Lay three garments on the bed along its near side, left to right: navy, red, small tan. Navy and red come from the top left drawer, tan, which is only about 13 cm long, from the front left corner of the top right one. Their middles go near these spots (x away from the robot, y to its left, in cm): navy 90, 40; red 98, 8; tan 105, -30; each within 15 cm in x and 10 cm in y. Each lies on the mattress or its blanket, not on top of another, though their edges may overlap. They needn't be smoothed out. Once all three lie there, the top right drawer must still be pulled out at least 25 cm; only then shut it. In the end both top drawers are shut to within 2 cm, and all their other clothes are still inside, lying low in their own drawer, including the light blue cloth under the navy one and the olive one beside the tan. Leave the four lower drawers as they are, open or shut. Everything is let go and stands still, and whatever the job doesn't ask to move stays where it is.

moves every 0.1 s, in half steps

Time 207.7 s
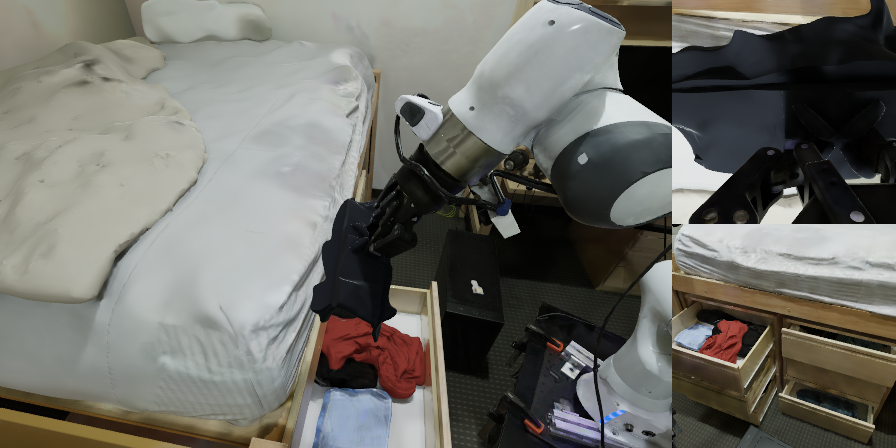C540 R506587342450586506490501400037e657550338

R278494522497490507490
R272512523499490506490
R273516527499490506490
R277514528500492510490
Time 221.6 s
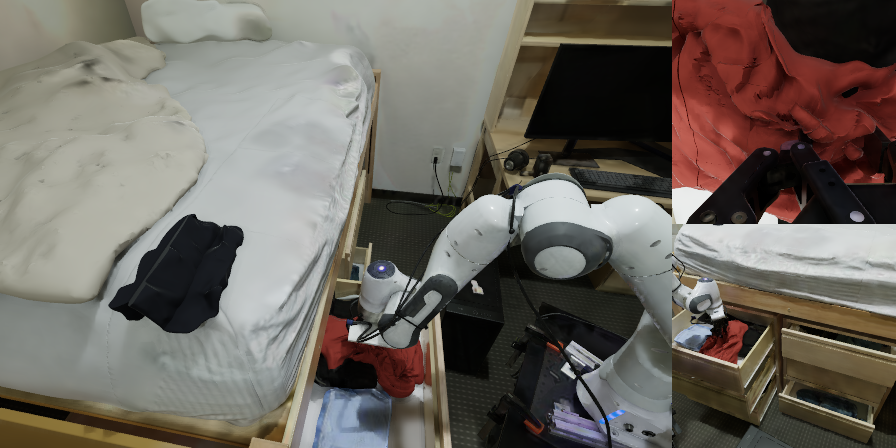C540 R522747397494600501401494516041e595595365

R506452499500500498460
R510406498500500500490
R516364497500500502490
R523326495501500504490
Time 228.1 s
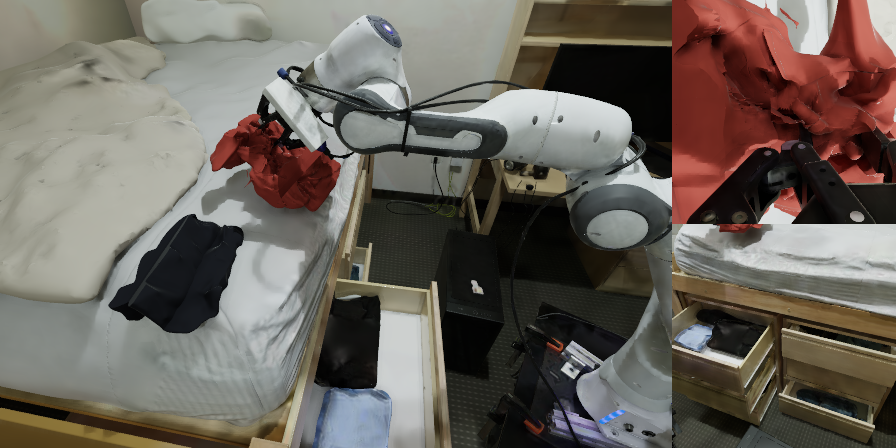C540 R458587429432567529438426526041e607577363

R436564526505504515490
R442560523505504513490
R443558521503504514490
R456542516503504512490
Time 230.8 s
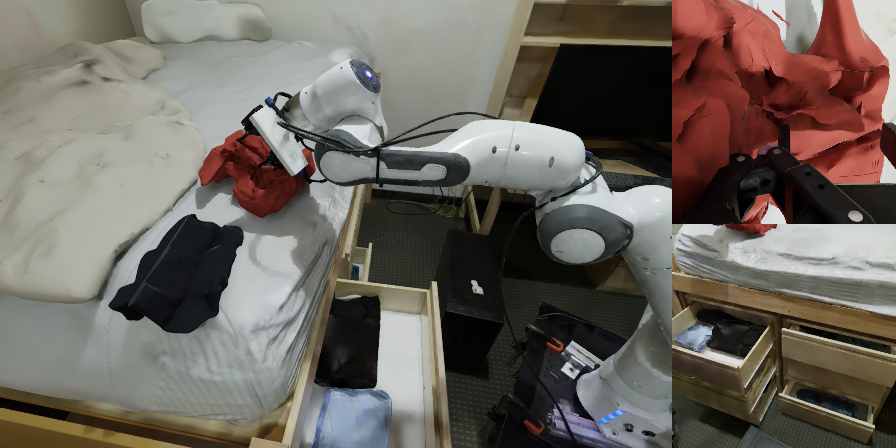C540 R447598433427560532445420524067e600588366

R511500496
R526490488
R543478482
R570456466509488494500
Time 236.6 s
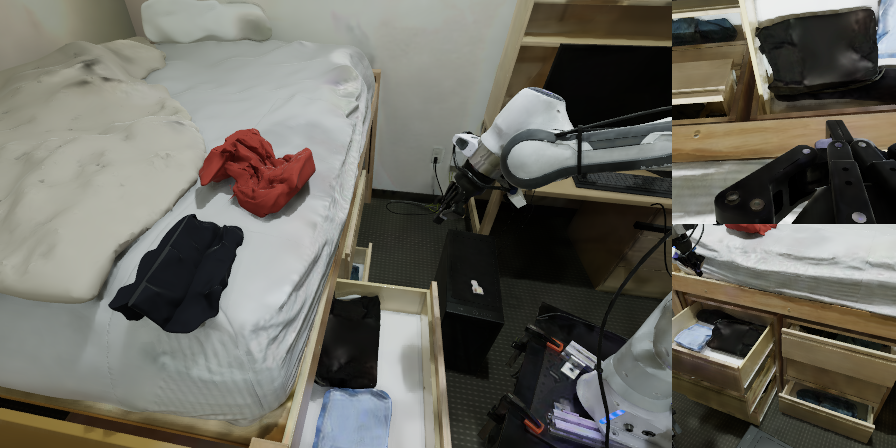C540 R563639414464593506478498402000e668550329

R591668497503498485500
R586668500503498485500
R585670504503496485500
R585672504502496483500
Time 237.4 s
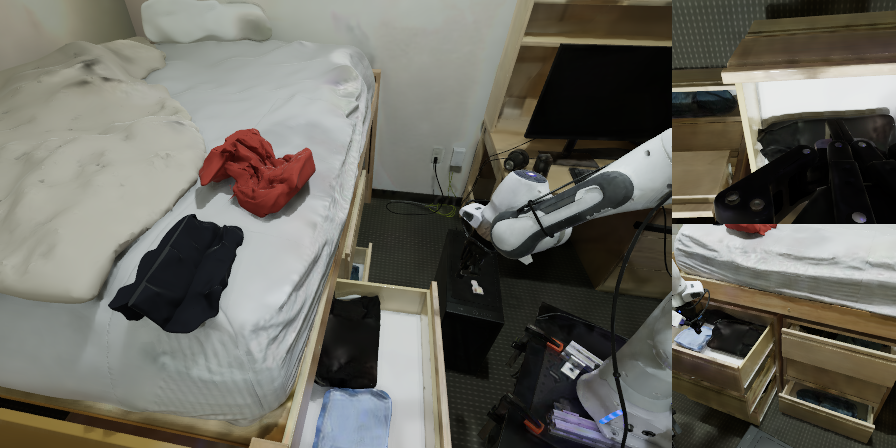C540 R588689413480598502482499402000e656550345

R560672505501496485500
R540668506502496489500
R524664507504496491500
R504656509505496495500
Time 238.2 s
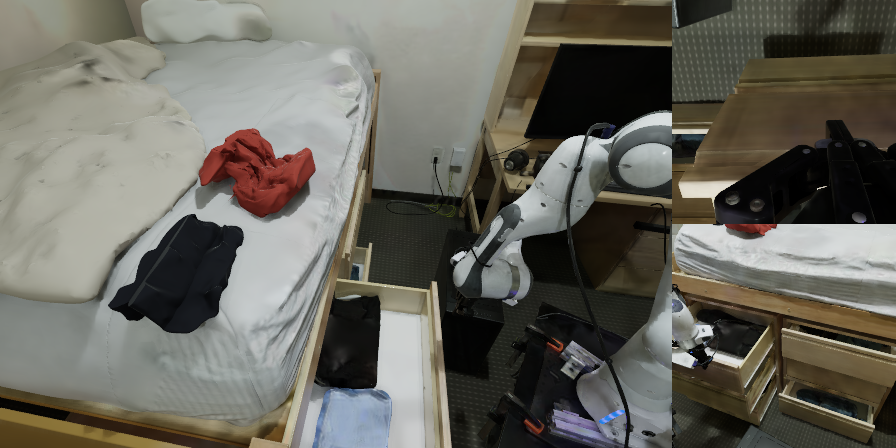C540 R594731412487599501484499401000e632568380

R473620518
R465582518505500503500
R459548517505500505500e483558545
R459518517505498505500
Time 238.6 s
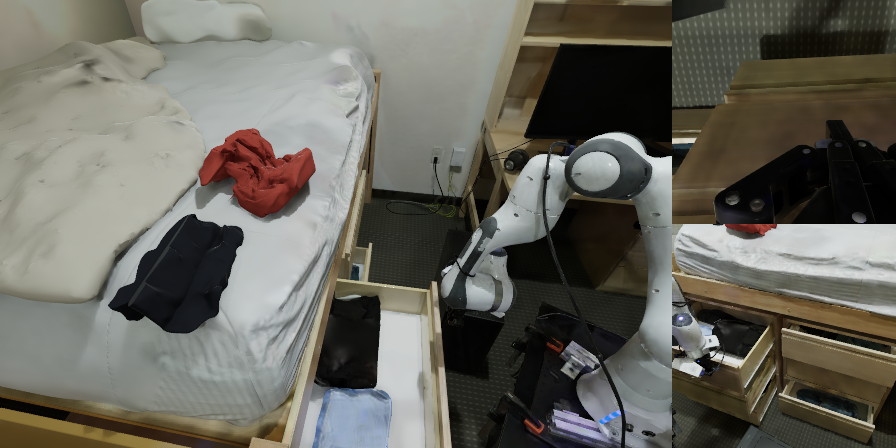C540 R591746413487599500483498401000e628582394

R463500518507500505500
R467492515507500503500
R468492511507500503500
R457494509506500507500
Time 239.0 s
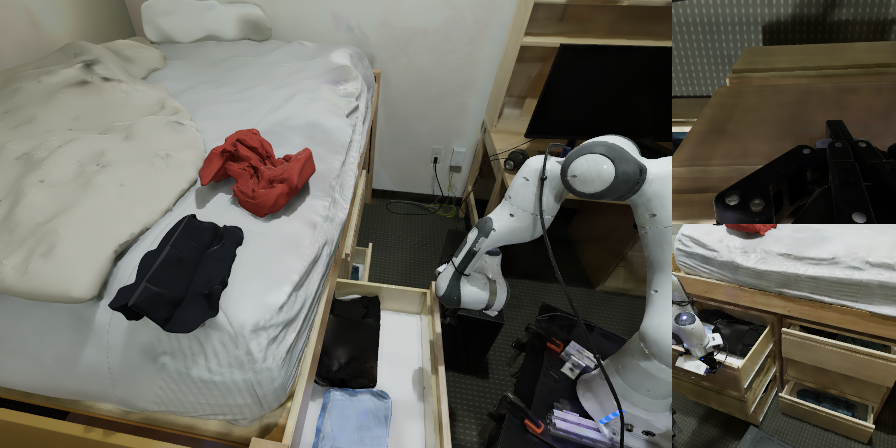C540 R586747415484599501484498401000e627584394

R447496509506502509500
R425498512505502515500
R399496518507502521500
R366496523508502529500
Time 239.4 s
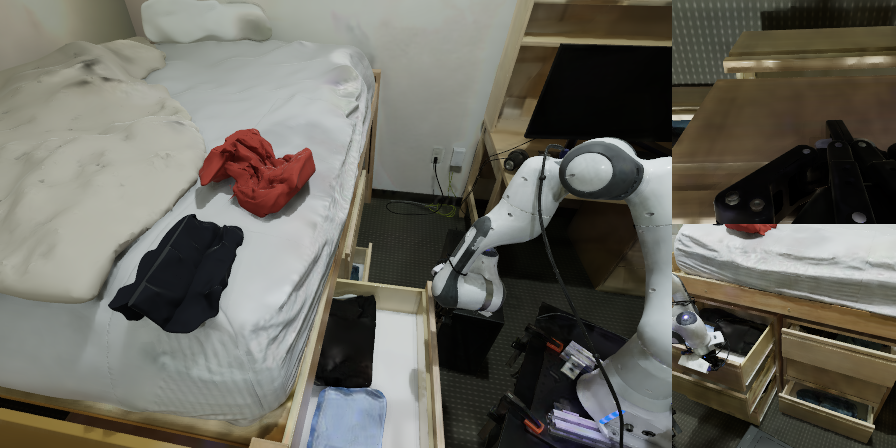C540 R581747416481598501485498401000e627586396

R342494528510502535500
R318494531510504539500
R303492535509504543500
R295492536510504545500
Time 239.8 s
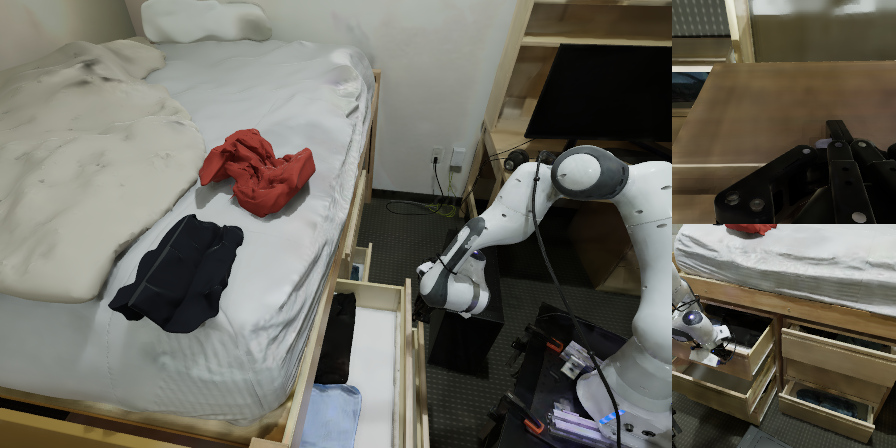C540 R559747419465594504486499401000e630597405

R291490537510506547500
R291490537510506547500
R293490539510506545500
R297490538507506543500
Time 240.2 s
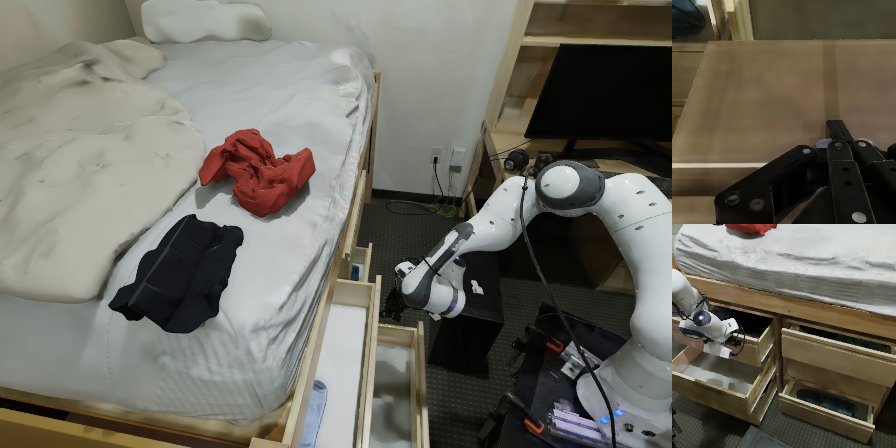C540 R533747423447585506487499401000e630612410

R300490539507508541500
R310490537508508539500e448618489
R320490537510508537500e442614478
R339490533509508531500
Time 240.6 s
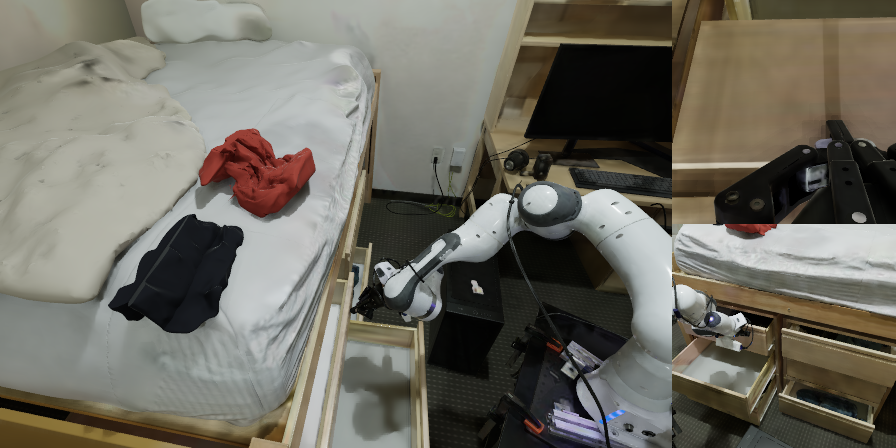C540 R512747426435576508487498401000e626626411

R357492529508508527500
R380490524505506523500
R396490522505504522500
R418490518503504516500
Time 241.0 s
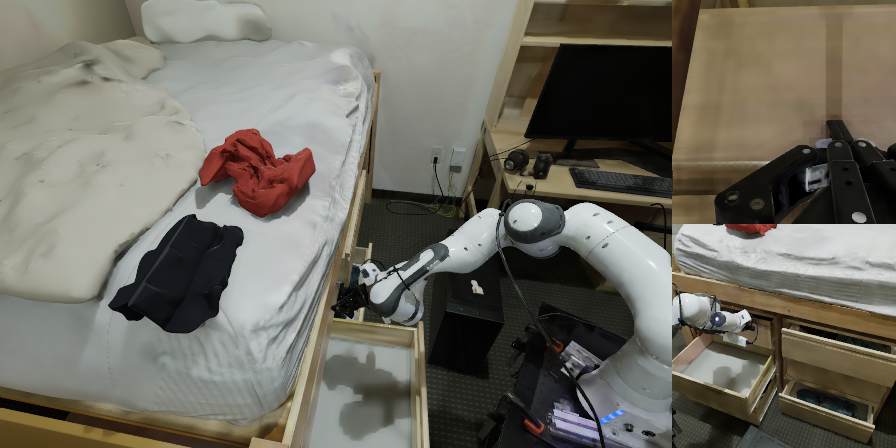C540 R495747430427567511485500401000e620638407

R434490514503504512500
R444490508502502508500
R449488503
R459488501
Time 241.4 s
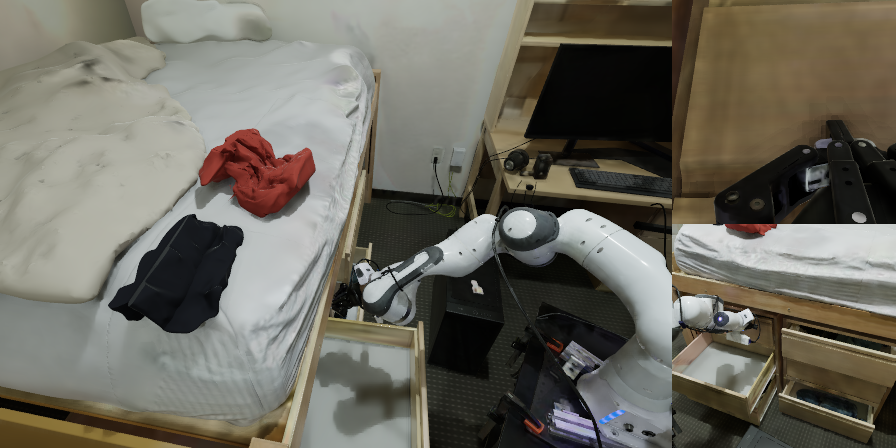C540 R489747432425566512484500401000e617642405

R467488499
R475488497
R478488494
R480488494
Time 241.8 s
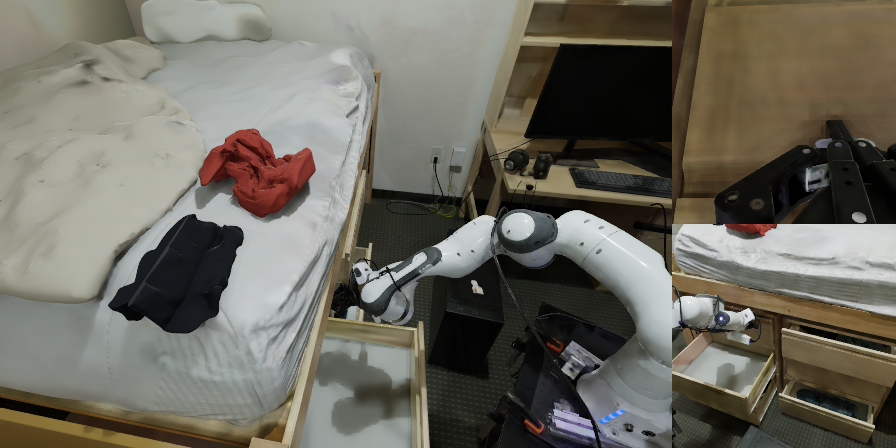C540 R488747432425565512484500401000e616643404

R480486492
R480486492
R482488492
R488490492
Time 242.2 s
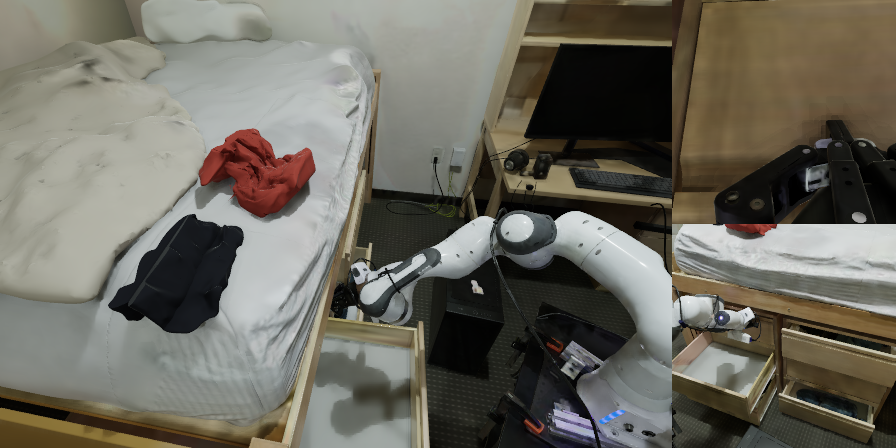C540 R486746432424564512484500401000e616643404

R495494495
hold
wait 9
R522484497
R541468493
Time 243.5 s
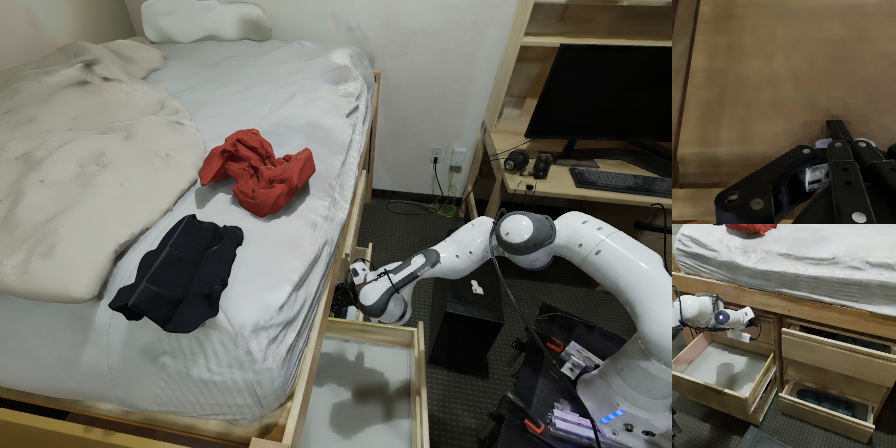C540 R485745431424564512484500401000e616642404

R571442499
R602420507500502498500
R617414548499506496500
R621418584499510494500
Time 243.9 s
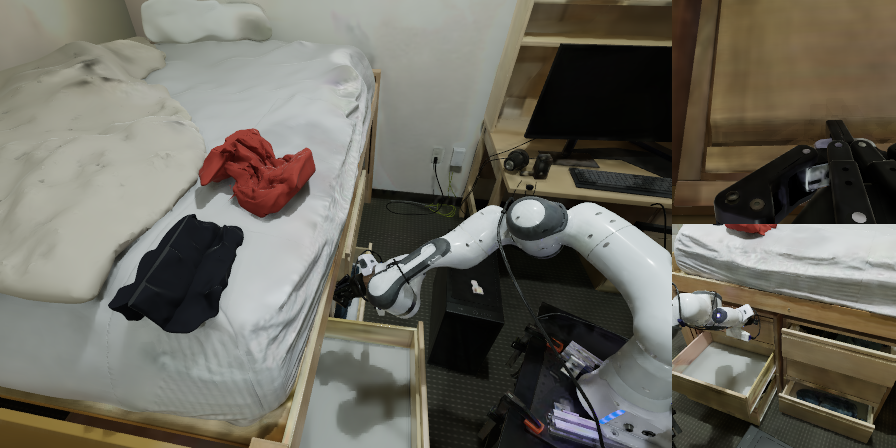C540 R492736436423562515481500402000e623636409

R614428619498514492500
R603438635498516490500
R592448640496516491500
R584454643496516489500
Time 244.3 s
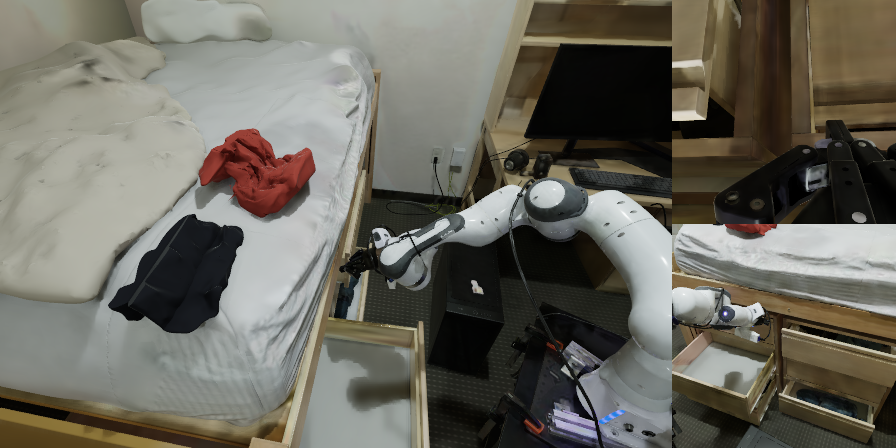C540 R502726456424562521473500404000e631627414

R578456651496518491500
R575458656496518491500
R554476644496518493500
R535498632496516493500
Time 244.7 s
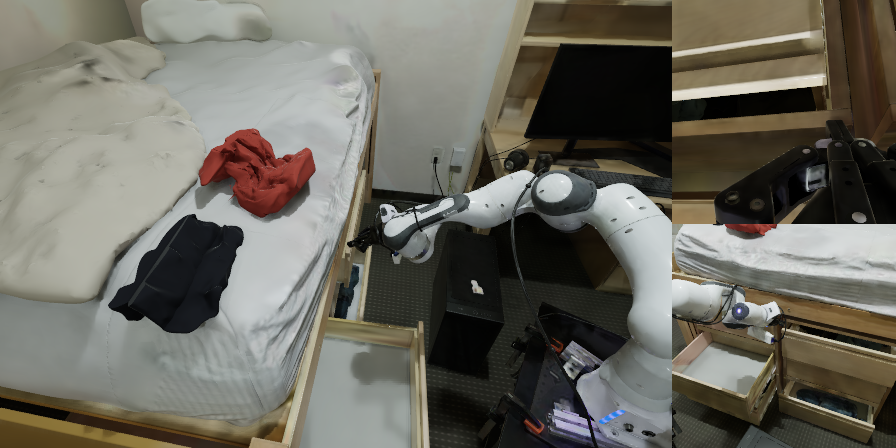C540 R510718479427563527465500406000e634622414

R505528589498512492500
R478552552499508494500
R462566525499504496500
R462574514
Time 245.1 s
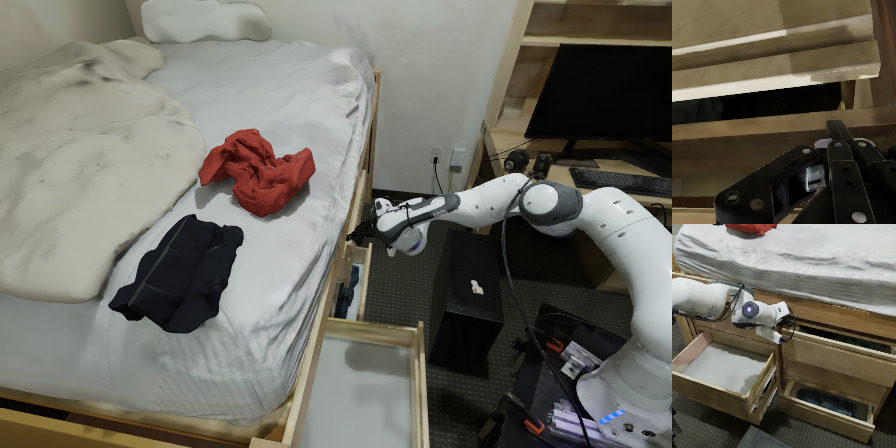C540 R507720489429565529462500407000e627626411

R475572518
R488566521
R495556524
R497552523
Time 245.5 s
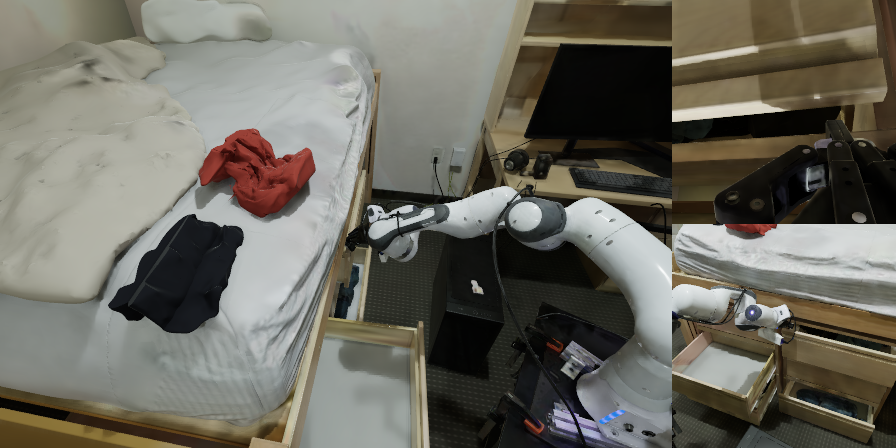C540 R502727490429565529462500408000e621635408

R502542520
R508532517
R515526513
R519522510
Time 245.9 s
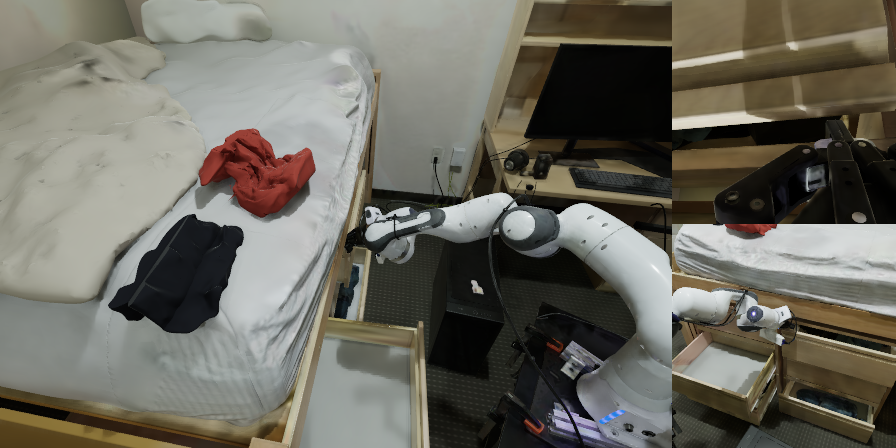C540 R500729491429564530461500408000e619639406

R521522510
R520522508
R520520506
R513514503
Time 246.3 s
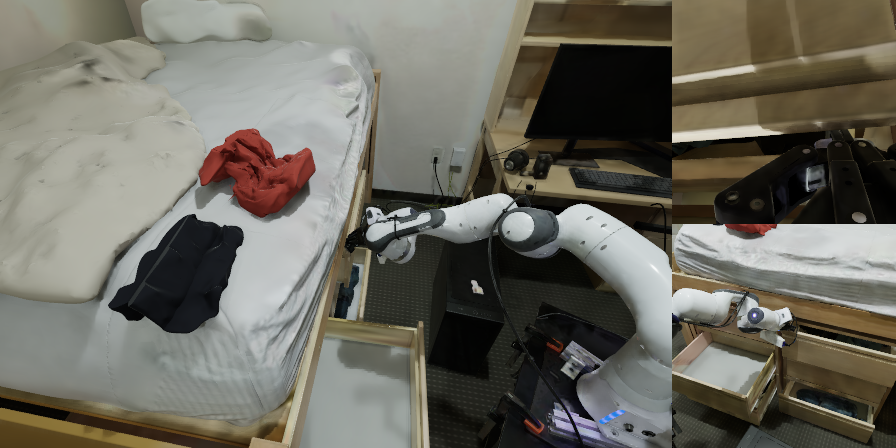C540 R502731492430565530460500408000e619639406

R506506499
R502502498
R502502498
R502502498
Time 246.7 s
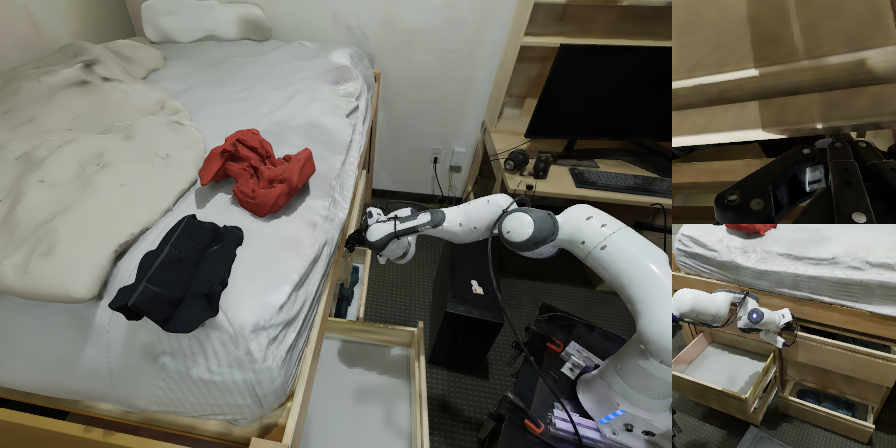C540 R502731492430565530460499408000e619640406

R502502498
R502502498
R502502498
R502502498
R502502498
R503502497
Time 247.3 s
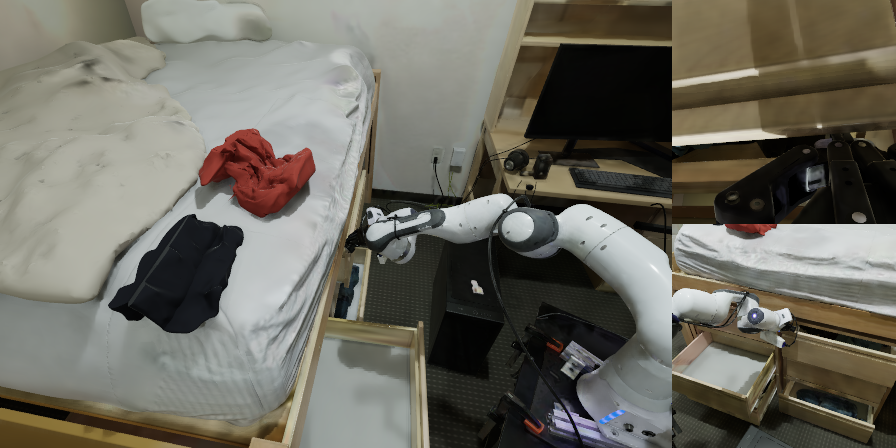C540 R502731492430565530460500408000e619640406

R502502498
R510504498499500496500
R516506497
R523508495497500495500
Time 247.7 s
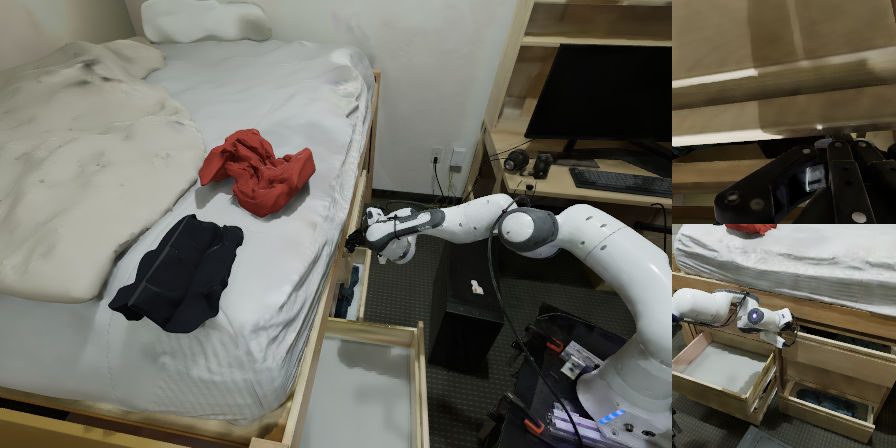C540 R502732492431566530460500408000e619639406

R531510493496500493500
R547510490496500489500
R561510487493500485500
R582510482489500480500
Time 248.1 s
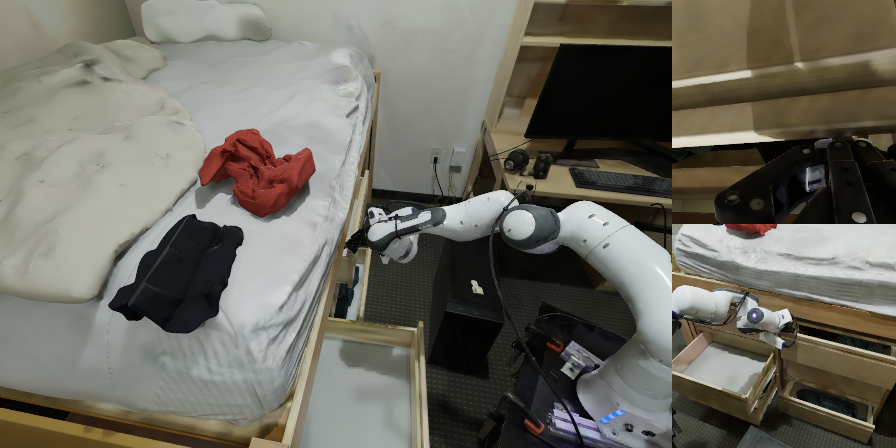C540 R506733492433568529461501408000e619636407

R600510478487500476500
R617510473484500473500
R629510470483500469500
R640508466483500469500
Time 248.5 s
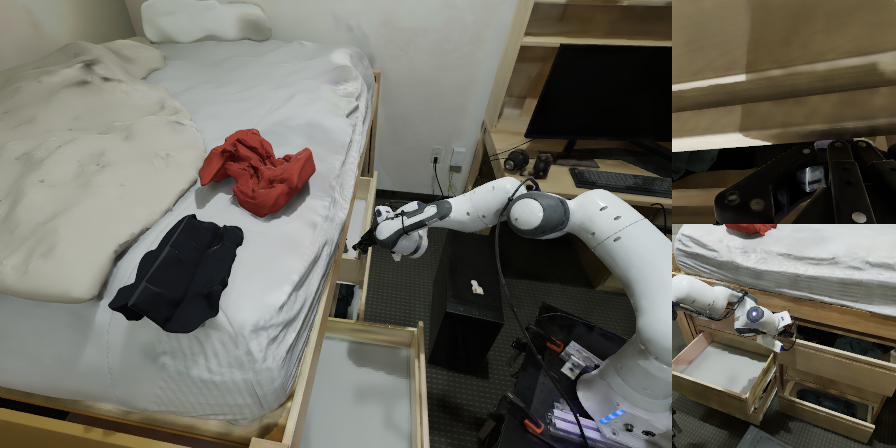C540 R518734491441577526462502407000e623625409

R647506460483500469500
R654502454483500471500
R659500449484498473500
R662498446484498475500
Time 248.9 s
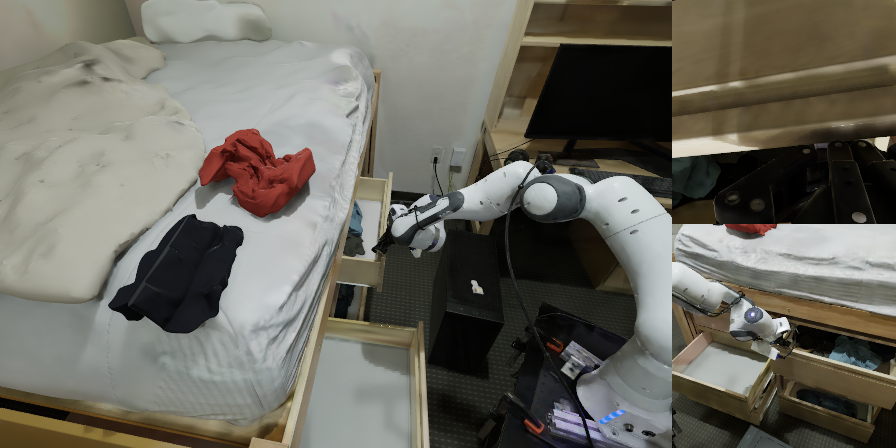C540 R538736489452585521463502407000e628613410

R664496444487496476500
R661496443487496476500
R657496441489492478500
R643494442491492477500
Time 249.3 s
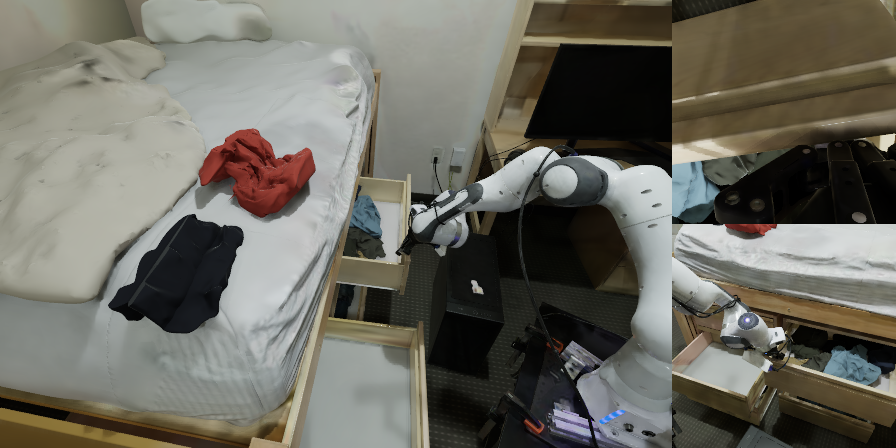C540 R562737485461591516462500407000e636602410

R629494445491490479500
R608492450494490483500
R586492453495490487500
R559490459496490491500
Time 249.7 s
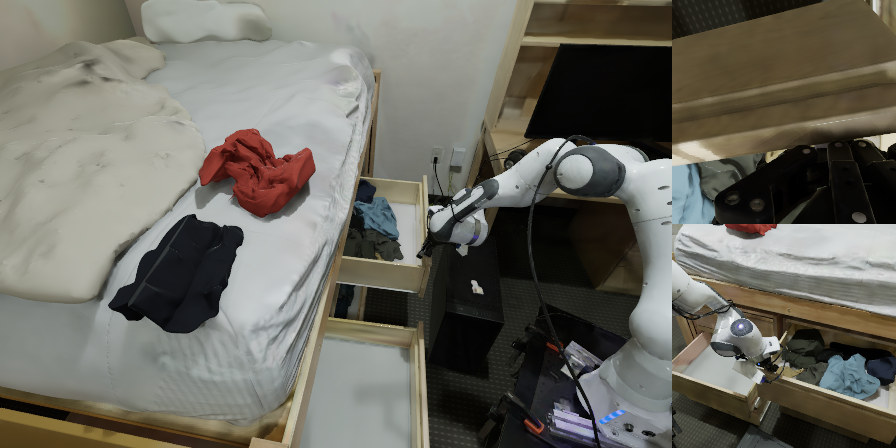C540 R580737482468594513463501407000e641595409

R537490463496490493500
R517482466497488495500
R504476471499484496500
R494450475505472495500
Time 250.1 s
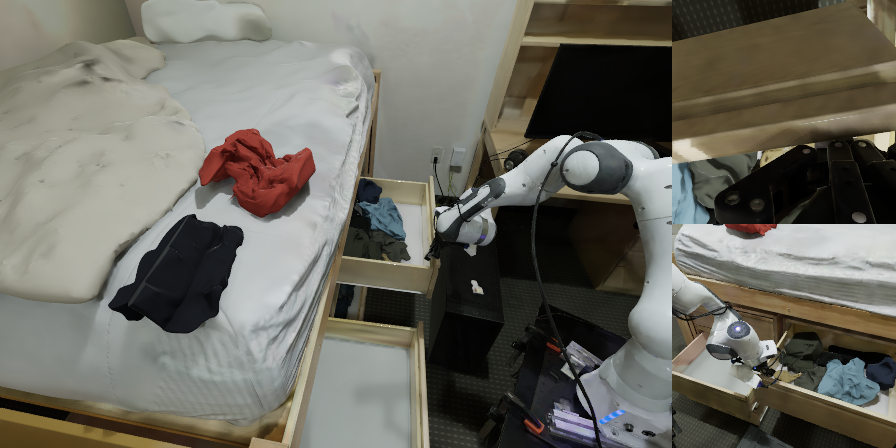C540 R586737480471595511466500406000e644592408

R491424479509462496500
R486412485511450496500
R483408487513442495500
R474426491515434493500
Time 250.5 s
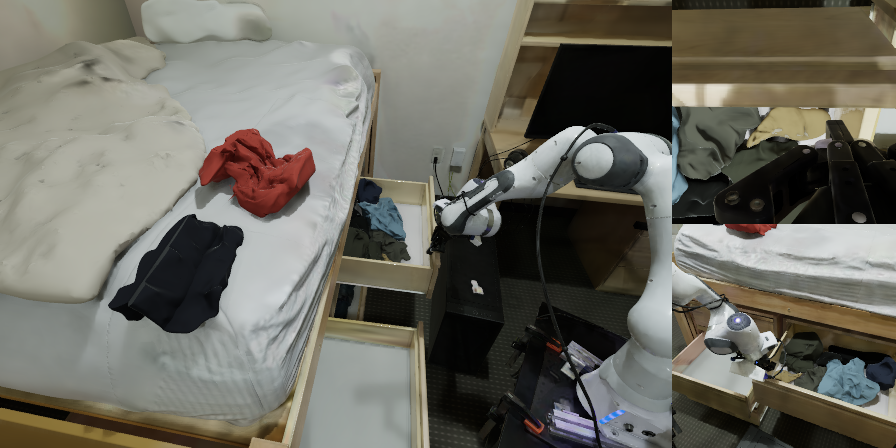C540 R586730480471595510483505402000e646587405

R466446495516428490500
R453474500518420488500
R443492510520414488500
R433506521522410487500
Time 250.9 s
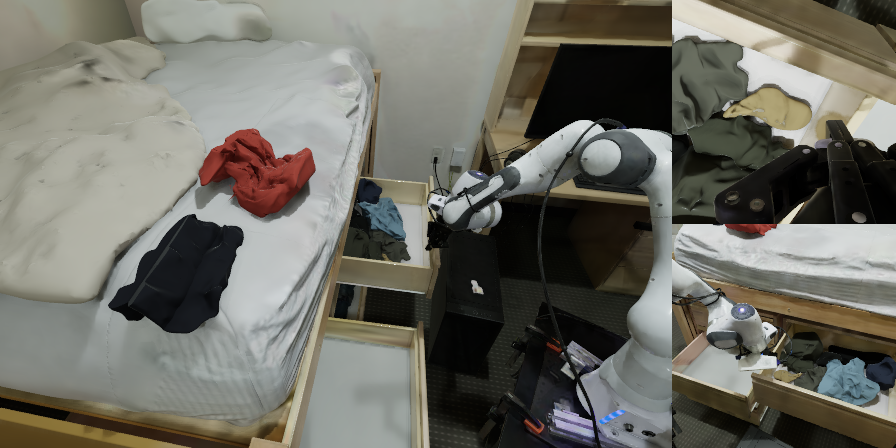C540 R584724480476597507525513404000e646585404

R427518530522408487500
R420528536522406487500
R418534538522406487500
R417534543522406487500
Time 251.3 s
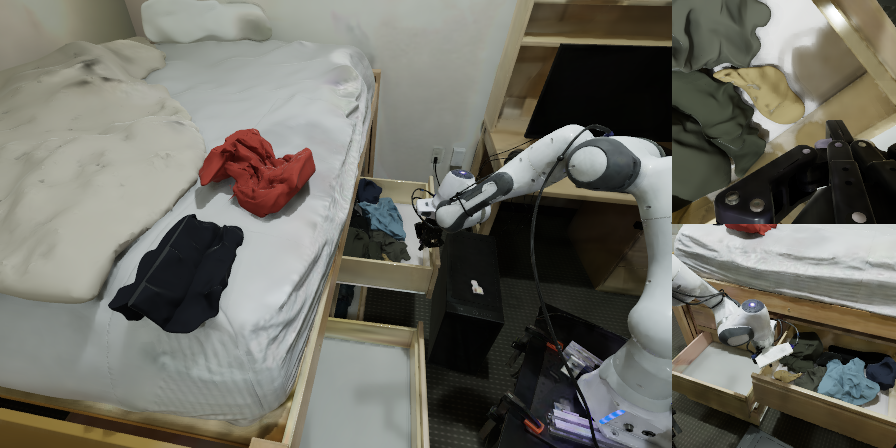C540 R578728483481598506566517427000e643591407

R417534543522406487500
R419532542522406487500
R419530542522408489500
R428524538519424492500
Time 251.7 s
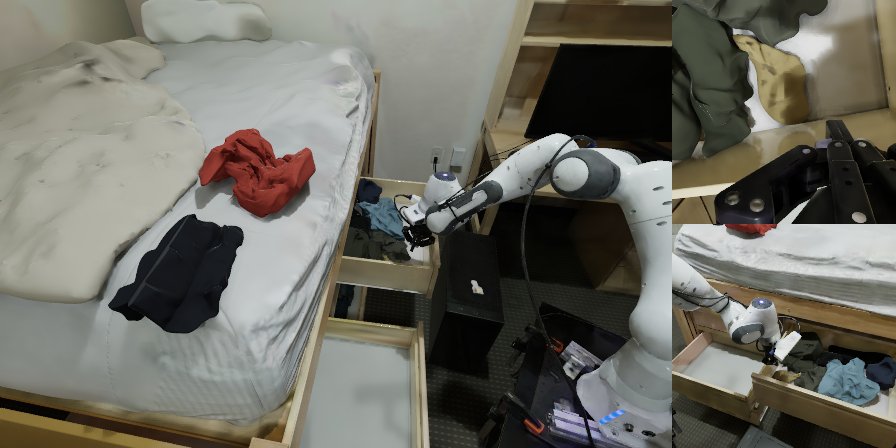C540 R572732487486599507591516461000e640598410

R435520532517438492500
R448512526512460497500
R457504518508476500500
R464498512504486501500
